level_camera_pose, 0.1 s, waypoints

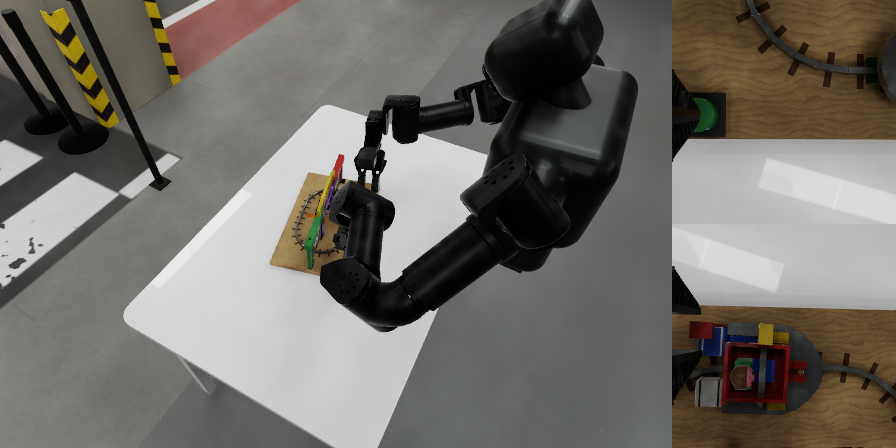R 106 984 925, -3 97 -25, -97 3 23, 24. L 52 1011 687, 5 99 16, 97 -1 -25, 0. Camera 1082, 0 78 63, 100 0 0
R527746481497597475403503523024 L513753422505599516597499475000

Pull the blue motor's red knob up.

R526736482496597475403502524024
